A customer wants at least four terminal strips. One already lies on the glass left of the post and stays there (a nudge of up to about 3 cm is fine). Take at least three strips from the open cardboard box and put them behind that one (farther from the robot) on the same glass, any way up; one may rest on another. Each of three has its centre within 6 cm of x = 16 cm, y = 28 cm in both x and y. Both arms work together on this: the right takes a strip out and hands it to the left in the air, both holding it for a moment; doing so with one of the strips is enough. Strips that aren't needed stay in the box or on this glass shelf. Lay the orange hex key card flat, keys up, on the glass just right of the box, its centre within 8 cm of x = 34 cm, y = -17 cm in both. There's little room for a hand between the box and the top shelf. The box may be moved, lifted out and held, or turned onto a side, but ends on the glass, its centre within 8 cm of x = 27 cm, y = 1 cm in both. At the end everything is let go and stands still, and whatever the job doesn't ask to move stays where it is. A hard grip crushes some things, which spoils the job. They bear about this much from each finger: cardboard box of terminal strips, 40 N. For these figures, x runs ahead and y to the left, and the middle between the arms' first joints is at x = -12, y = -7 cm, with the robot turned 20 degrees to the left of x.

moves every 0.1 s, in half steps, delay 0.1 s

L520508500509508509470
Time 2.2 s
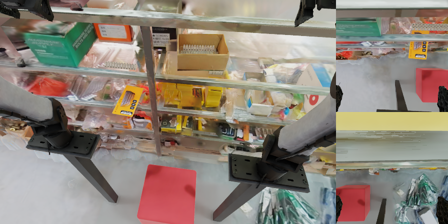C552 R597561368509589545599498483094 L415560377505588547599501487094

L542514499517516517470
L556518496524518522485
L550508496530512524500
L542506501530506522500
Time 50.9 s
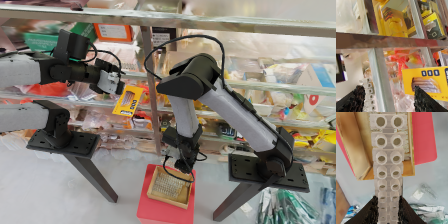C552 R520695327495599487546514588022 L463614376560564548470574440050

R491398491468518523490
R489396491468518523490
R489394489466518523490
R491394487465518521490
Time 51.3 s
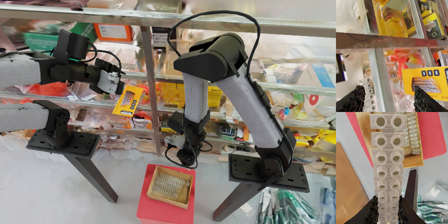C552 R521682327486596476553528580022 L463614376560564548470574440050

R487392491466518523490 L521504488500508500500
R485390491466518523490 L540508477498516502500
R485392491468518523490 L554508472498522502500
R478390502470518524490 L560510469496522502500
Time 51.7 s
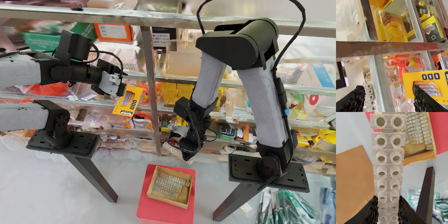C552 R520668328477591466559541570022 L467615373563565543464573443050

R469388512474518526490 L560510471496520502500
R461388521478518528490 L562502473498520500500
R458386525480518530490 L564496475498518498500
R460386525478518530490 L567492479498518496500
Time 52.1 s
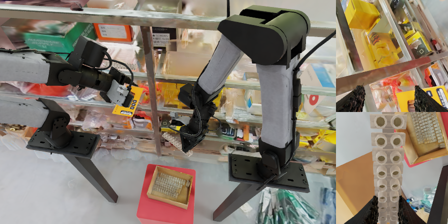C552 R518655331468586460562551560022 L475621365565570530452568445050

R462388525480518528490 L567488481498518494500
R467408519484514525490 L551486490500512494500
R469416514488512525490 L543488491500510496500
R471422516488512523490 L541484489500510494500
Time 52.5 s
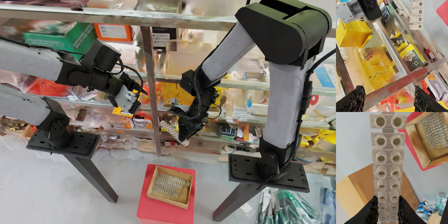C552 R515646334460581457562559552022 L481623361565572522445565448050

R470424522492512525490 L541488487498510496500
R468426527496512524490 L535492489498508496500
R472430524496510522490 L533492491498506496500
R473436520496510522490 L530490494498504496500
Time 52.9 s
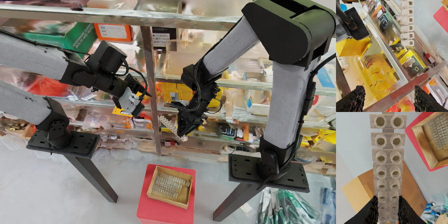C552 R513641336456578455562562548022 L485624359565574517441564451050

R474440522498510522490 L530488494498504496500
R475440520498510520490 L528488496498504496500
R474440522500510520490 L526490494498504496500
R474438524500510522490 L526490494496504496500
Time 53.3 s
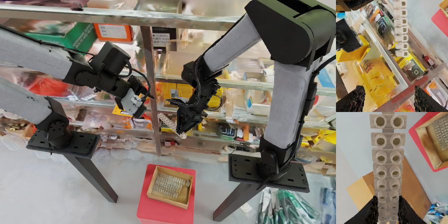C552 R512638337454577455561564546022 L486624358565574515439563452050

R475444520500508520490 L524488494498504496500
R479450518500508520490 L522486496
R479454516501506518490 L520486496
R481456515501506518490 L516488497
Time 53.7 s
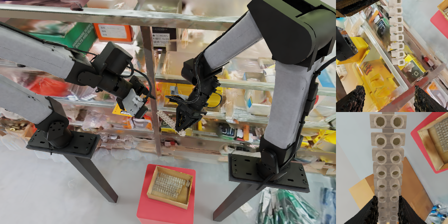C552 R512637338453576455561565545022 L487625357565574514438563453050

R481456515501506518490 L516488499
R479456516501506518490 L514490499
R481462515501506516490 L510494497
R487474509501504512490 L506498498
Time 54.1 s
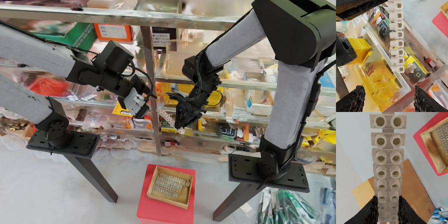C552 R510632340448573457558568545022 L489623357566574514439564453050

R494488500498502506490
R498496498
hold
hold
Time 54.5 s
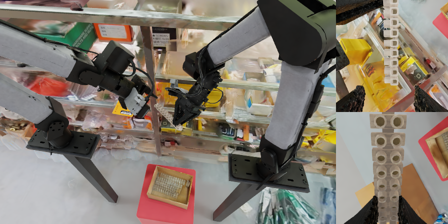C552 R509631340446572456557570544022 L489623357567573514439564452050

hold
hold
L512508503500500498500
L523514506
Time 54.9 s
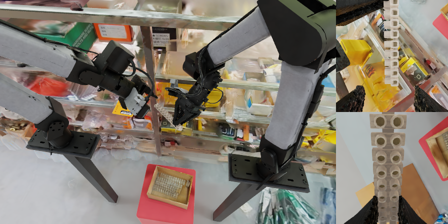C552 R509631340446572456557570544022 L490623357567573513439564452050

L529516508502498496500
L527506508504498494500
L521502508506498494500
L515506509
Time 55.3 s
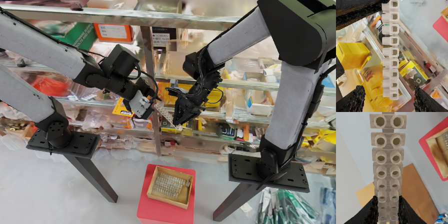C552 R509631340446572456557570544022 L493626357568573512440564452050

L511512507504498502500
L508516505
L506518506
L507516508502496504500
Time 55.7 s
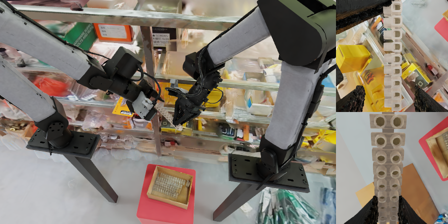C552 R509631340446572456557570544022 L495628357568573511439564452050

L503510510504496502500
L501504510504496502500
L499502510504496502500
L497502508504496504500
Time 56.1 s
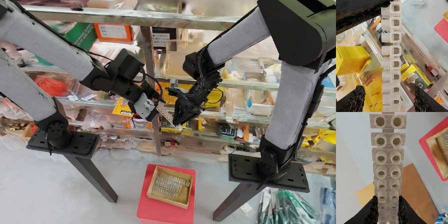C552 R509631340446572456557570544022 L496629357568573510439564452050

L497504508504496504500
L495504508504496504500
L494506506502496504500
L496504504
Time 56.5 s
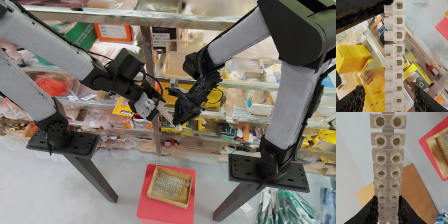C552 R509631340446572456557570544022 L496629358568573512440564452050

L496504502
L498504500
hold
hold
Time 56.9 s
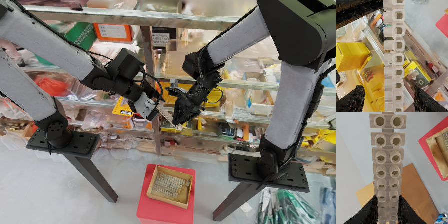C552 R509631340446572456557570544022 L496630359567573513440564452050

hold
hold
L498502498500500500460
L496504496500500500460
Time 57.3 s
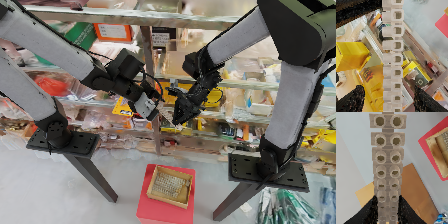C552 R509631340446572456557570544022 L496630358567573513440564452031

L496502496500500500477
L498502496502500500491
L498502496502500500492
L498502498502500500492
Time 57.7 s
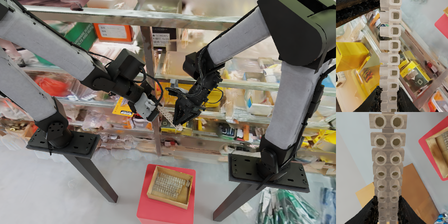C552 R509631340446572456557570543021 L496630358566574513439563452016

hold
L498502498
L498502498
L498500498
L498500498
L498500498
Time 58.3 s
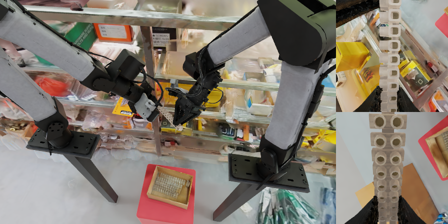C552 R509631340446572456557569544021 L496630358566574514439564452016

L496500498
L496500498
L496500498
L496500498
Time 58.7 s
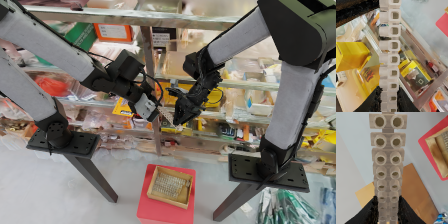C552 R509631340446572456557569544021 L496630358567573514440564452016

L498500498
L496500498
L496500498
L498500498
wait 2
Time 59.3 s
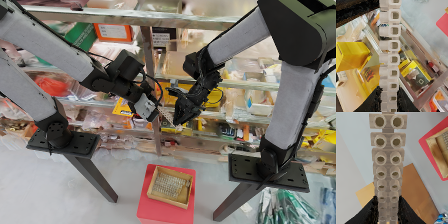C552 R509631340446572456557570544021 L496630358567573514440564453016

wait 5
R500502500502500500518
R500502502502500500518
R502502500500500500513
L504496502
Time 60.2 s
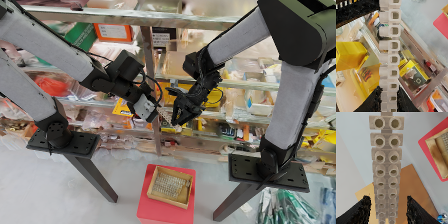C552 R509631340446572457557569544038 L495631358565575513438562452016

L506494504
L506494504
R524480500 L506494504
R544460503496498498500 L506494504
R554450502496496496500 L506494504
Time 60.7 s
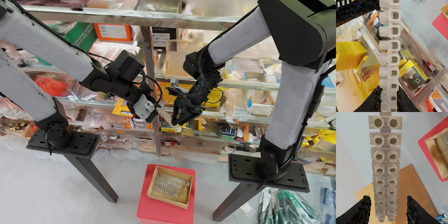C552 R511630341445572457558569543038 L495631358565575513438562452016

R565468487510490497500 L506496502
R572490472522486500500 L506494502
R558532470530484496500 L479486510502490496490
R537568481533482491500 L449478516504480498490
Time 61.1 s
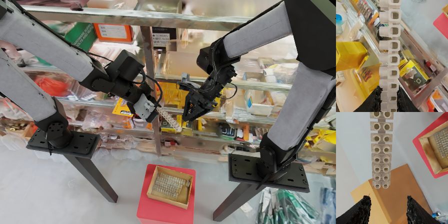C552 R521627338446575462557566549038 L495630358566574514439563452016

R512576501533482491500 L437478517504476500490
R499580508536480493500 L417484522502468506490
R493582509534480493500 L405498521499462512490
R494576504527484492500 L407510517495464514490
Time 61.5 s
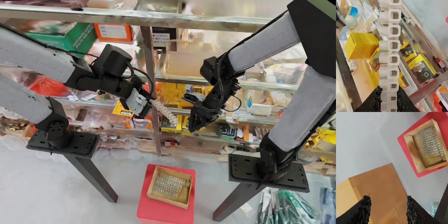C552 R523637337452583470556555562038 L487622361569568525449570450016

R492582503525484490500 L407504519497464512490
R488584503527486490500 L405500523499464508490
R490572503521488492500 L417504518499470508490
R486572501521490492500 L419500522500470506490
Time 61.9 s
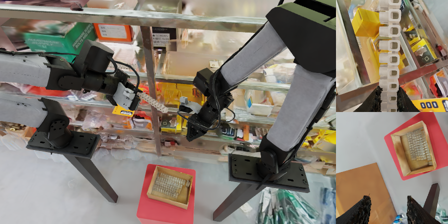C552 R522649335459588475552545572038 L476616365567564538460574447016

R478576506525490492500 L420502526500470506490
R480566502519492493500 L429508521498476506490
R478568502521492492500 L434500527504478504490
R474570506525494492500 L436496529508480501490
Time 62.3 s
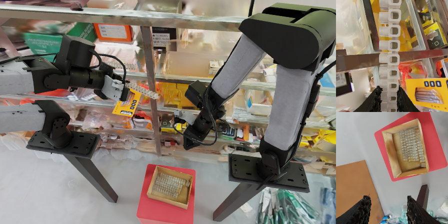C552 R520658334464591480550537579038 L467611371563558551471579446016

R474568502523494492500 L442500526506484500490
R472574496523492490500 L442498530508484499490
R466576499525494490500 L445494536512484497490
R463580495525492488500 L445494540512482497490
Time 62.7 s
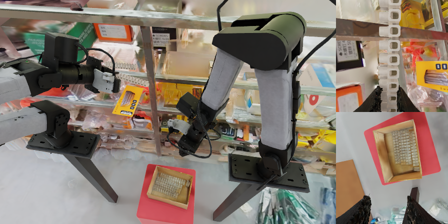C552 R516669330470594486546527585038 L457608378556553564481583448016

R454580498525490490500 L443492542514482497490
R442578506529490492500 L445484546518484497490
R440578505529490492500 L444482550520482496490
R446580498527490492500 L445492546516484497490
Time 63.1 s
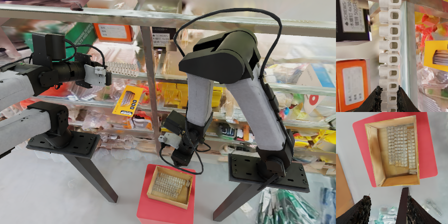C552 R510681327478597493539515591038 L445606385547547575490587452016

R454582496523490492500 L445502542510484497490
R458586495521488490500 L443506540508482497490
R472562500517494493500 L464504529508488499490
R480566502514494495500 L485500515508496499490
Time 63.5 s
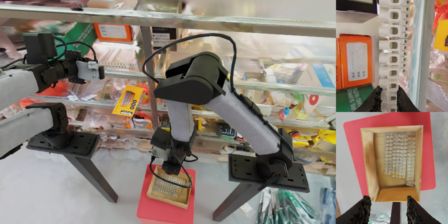C552 R502692324482598499532507595038 L436607392538545581497588453016

R486576501512496495500 L498496506506502502490
R486592497512496495500 L498498504
R492574495510496495500
R500562496508498497500 L498502502
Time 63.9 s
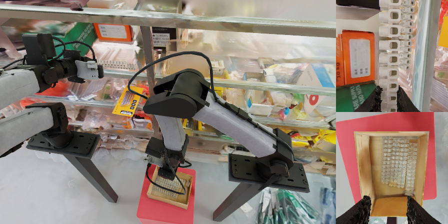C552 R500703323484599502529503596038 L436606392538543582496589455016

R502554502506500498500 L498504502
R506558504 L498506500
R512554501 L498506500
R512548501 L498504500
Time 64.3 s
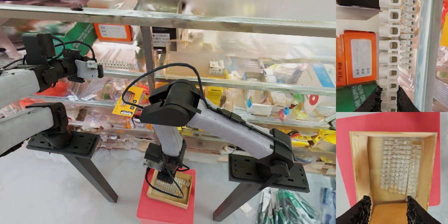C552 R500709323485599502529503596038 L436607392538543582496589456016

R510540501
R508538501
R508536501
R510538501
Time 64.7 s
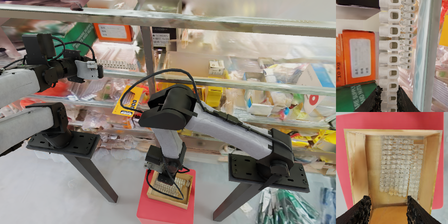C552 R500712323484599502529503596038 L436607392538543582496589455016

R512538499504500496500
R512532499
R514526499
R516522499504500496500
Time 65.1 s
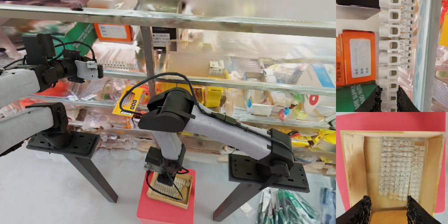C552 R499714323484599502529503596038 L436607392538543582496589455016

R518522499504500496500
R518520499504500496500
R518520499504500496500
R514518499
R504510500
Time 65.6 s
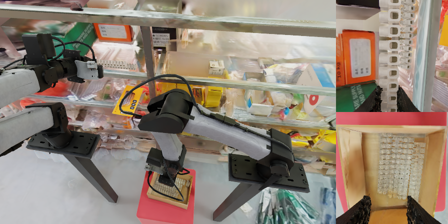C552 R502717323486599503529502596038 L436607393538543582496589455016

R496502500
R494498500
hold
hold
